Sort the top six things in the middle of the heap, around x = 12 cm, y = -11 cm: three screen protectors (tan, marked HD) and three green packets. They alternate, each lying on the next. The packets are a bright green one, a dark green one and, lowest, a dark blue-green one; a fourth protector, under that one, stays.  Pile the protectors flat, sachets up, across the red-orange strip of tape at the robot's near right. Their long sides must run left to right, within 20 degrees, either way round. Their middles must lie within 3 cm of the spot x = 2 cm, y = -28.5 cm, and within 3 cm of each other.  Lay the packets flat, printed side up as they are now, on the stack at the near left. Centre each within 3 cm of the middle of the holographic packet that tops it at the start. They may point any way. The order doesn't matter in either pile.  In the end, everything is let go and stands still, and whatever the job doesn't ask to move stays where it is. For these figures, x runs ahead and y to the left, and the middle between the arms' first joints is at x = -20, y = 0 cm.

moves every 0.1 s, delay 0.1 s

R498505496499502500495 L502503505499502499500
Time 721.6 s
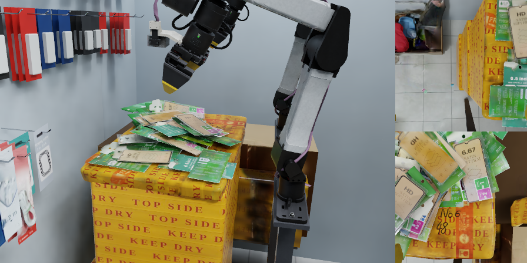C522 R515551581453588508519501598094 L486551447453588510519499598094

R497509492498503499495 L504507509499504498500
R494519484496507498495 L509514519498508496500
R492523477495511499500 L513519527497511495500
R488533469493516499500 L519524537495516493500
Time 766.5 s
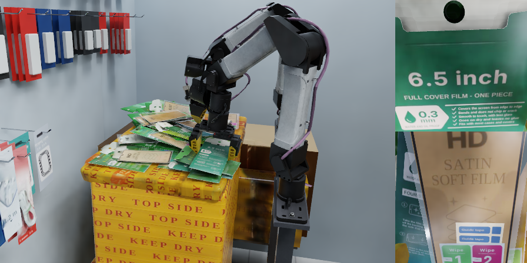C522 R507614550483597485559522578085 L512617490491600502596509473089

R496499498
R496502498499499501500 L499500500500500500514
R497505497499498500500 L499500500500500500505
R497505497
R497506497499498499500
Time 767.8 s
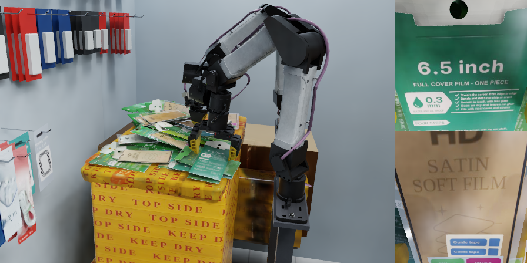C522 R508619550490598485559518579085 L512617490491600502596509473093

R500507497499499499500
R500507497499499499500
R501509497499499498500
R500500500500500500500
hold
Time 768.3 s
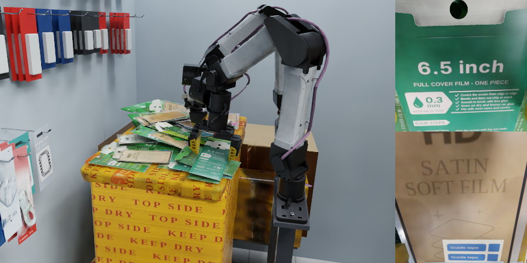C522 R508620550491598485559518579085 L512617490491600502596509473093

R500500500
hold
R500500500500500500495
R500500500500500500495
R500500500500500500492
R500500500500500500492
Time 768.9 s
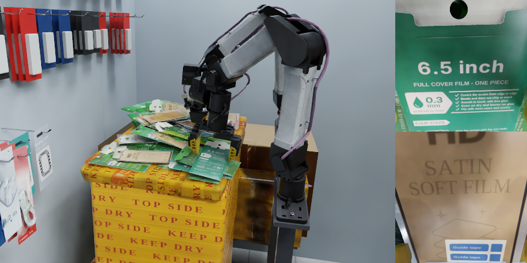C522 R508620549491598484559518579079 L512617490491600502596509473093

R500500500500500500492
R500500501500500500492
R500500500500500500492
R500500500500500500492
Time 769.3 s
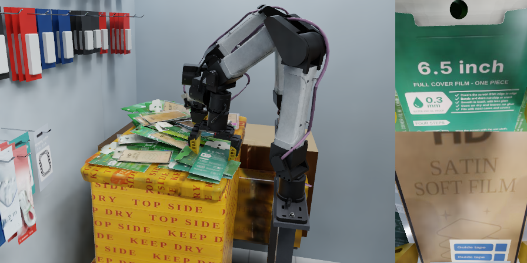C522 R508620549491598484559518579071 L512617490491600502596509473093

R500500500500500500495
R500500501500500500495
R500500500500500500506
hold
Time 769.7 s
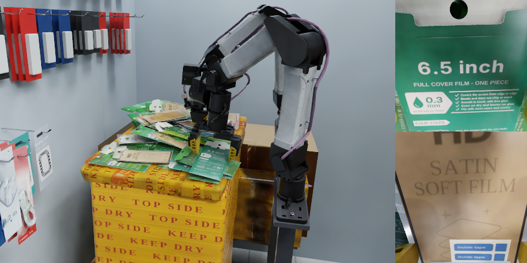C522 R508620549491598484559518579071 L512617490491600502596509473093

R504497497499499498500
R508493495497499496500
R518489488497499496500 L499494501502500502500
R528486483497499497500 L498488502504500504500
R536480484498503497500 L497475507506497506500
R541476490499508497500 L497464511508494508500
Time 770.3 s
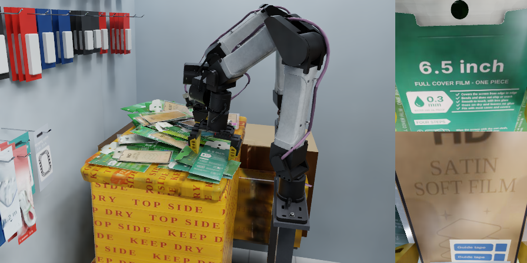C522 R511617547493598483558518580071 L512616490490599503596511474093

R536481509500521495500 L497461524506485506500
R531490524501530492500 L499465534503477504500
R527498536502538490500 L499483547500470500500
R525502542503542489500 L498501552497464498500
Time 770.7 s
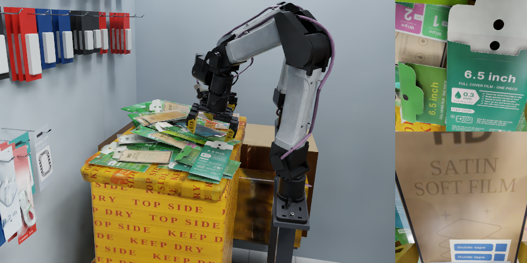C522 R519610548491598483571518568071 L510604501482598510597520486093

R524502543504543490500 L496514553496460497500
R523501542505544491500 L495514554496459498500
R522501541505543491500 L494511552497460499500
R522502541505542491500 L494509550497461500500
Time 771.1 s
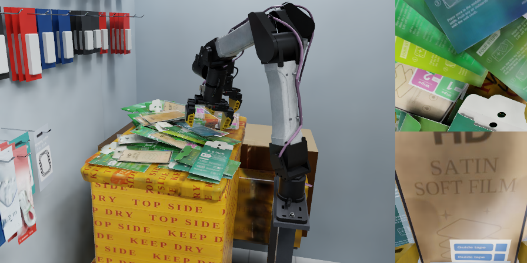C522 R524610562492599489594511532071 L508607522483599503597516517093

R521506535504537492500 L497511540497465500500
R519510530504532492500 L500514532495469500500
R516519519503523493500 L502515520494475499500
R514527513502516494500 L502514514494479500500
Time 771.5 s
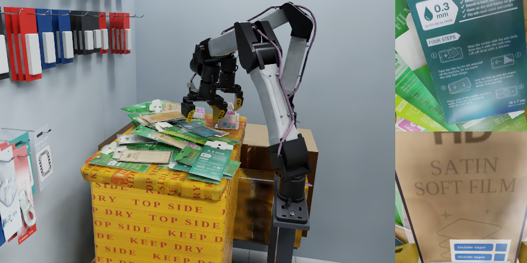C522 R527611573494600494600505497071 L505610540484599500588515546093

R511531507502510496500 L503511505494484500500
R506530505502506498500 L504508500494488500500
R502522505502504500500 L504506497495492501500
R501517505502503500500 L504505495495495501500
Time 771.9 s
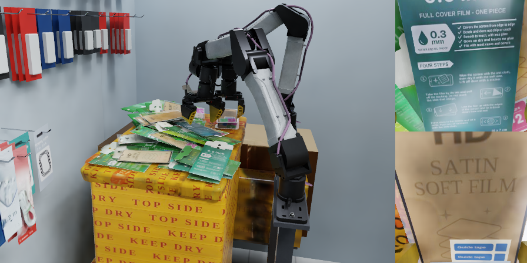C522 R530620574498600494599501488071 L504612545485599496580514559093

R502510504502503500500 L504505494495498501500
R504507504502502499500 L503505494495499501500
R506505503502502498500 L503505495496499501500
R507505502501502498500 L503505496496499501500
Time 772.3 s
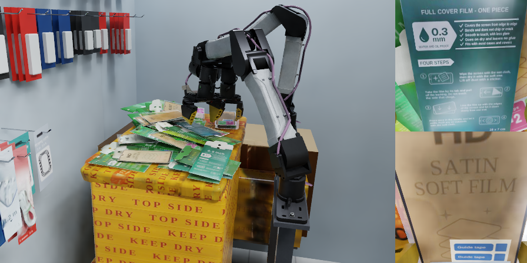C522 R529621575496600495599503488071 L505612544486599496579514560093

R508505502501502497500 L503505496496499501500
R508505502501502497500 L503505496496499501500
R509505502501502497500 L503505496496499501500
R508505502501502497500 L503505496496499501500
R509505502501502497500 L502504496496500501500
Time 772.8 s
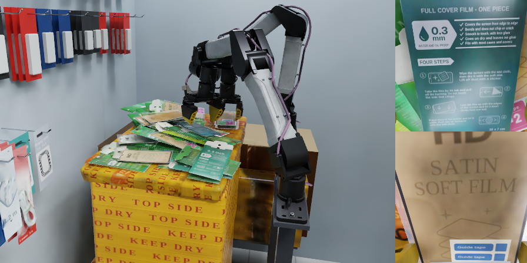C522 R529622575496600495599503488071 L505613544486599495579514560093

R509505502501502497500 L501503497497500501500
R508505502501502497500 L500501498
R509505502501502497500
R509505502501502497500
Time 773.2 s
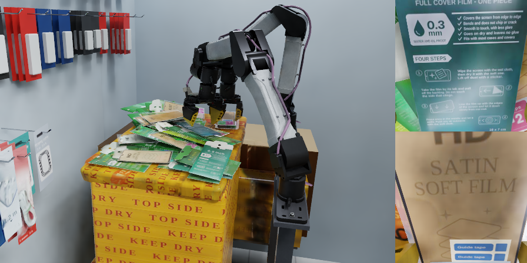C522 R529622575496600495599503488071 L505614544485599492578516560093

R508505502501502497500
R509505502501502497500
R509505502501502497500
R509505502501502497500
R509505502501502497500
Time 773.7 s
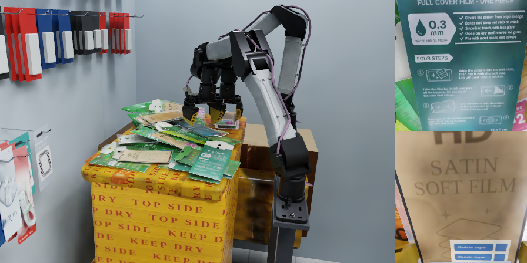C522 R529622575496600495599503488071 L505614543485599492578517560093

R509505502501502497500
R507504501501502497500
R504502501
R502501501
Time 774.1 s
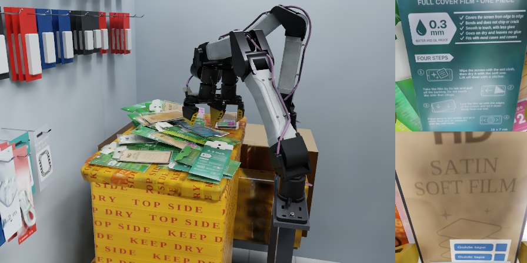C522 R530623575498600496599502486071 L505614543485598492578517560093

hold
hold
hold
R501500500500500500524
R501500500500500500524
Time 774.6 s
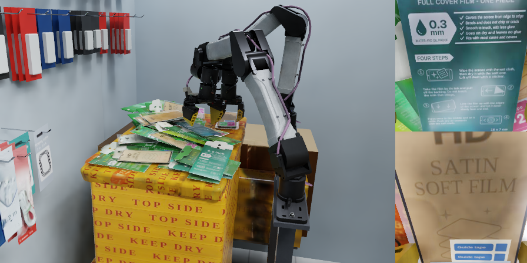C522 R530623575498600496599501486079 L505614543485598492578517560093

R501500499500500500515
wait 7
R498495501501500502500 L502500501
R496490502502500505500 L503500502
R495481505503500507500 L503500502
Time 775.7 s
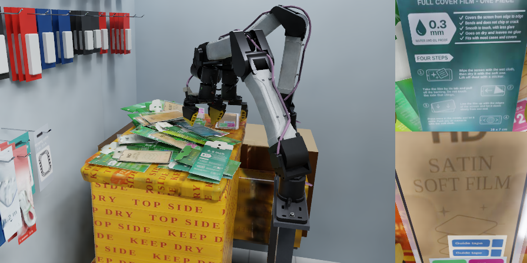C522 R531623575498600496599501486093 L505614543485598492578517560093

R494474507503500509500 L502500501
R499471511502500504500
R503470515500500500500
R505473516498498496500
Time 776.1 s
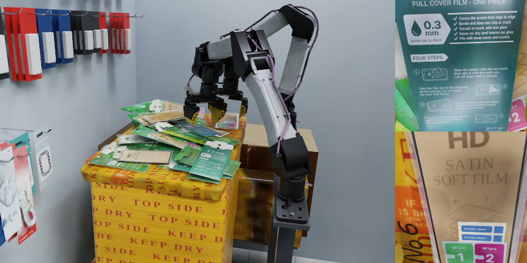C522 R530616577491600499598508484093 L506613544484598492579517560093

R508477515497497493500
R509485509497496493500
R509491504497496493500
R507495501498496495500
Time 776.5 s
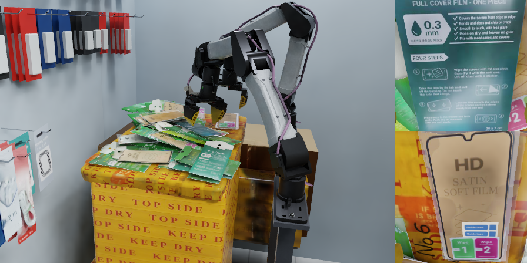C522 R531610582495600498598505483093 L506613544484598492578517560093

R504495501498497497500
R500495502
R499495502
R498496501
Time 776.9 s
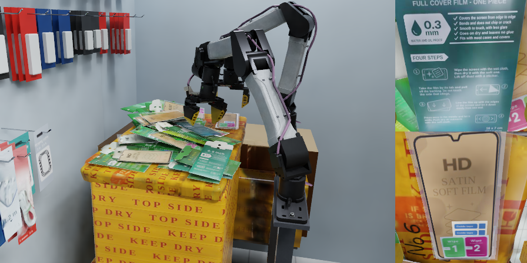C522 R533610582498600497599501484093 L506613544484598492578517560093

R498496501
R498496501
R498496502
R498496501
R498496501
R498496502
R498496501
R498496501
R498496501
R498496501
R498496502
R498497501
R498498501
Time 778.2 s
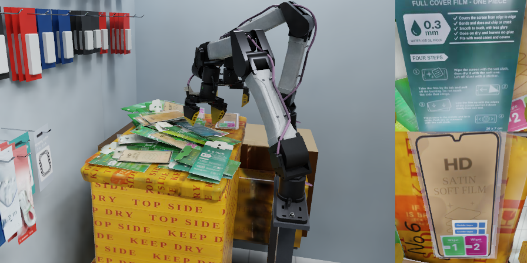C522 R533609582498600496599501485093 L506613544485598492578517560093

hold
hold
hold
hold
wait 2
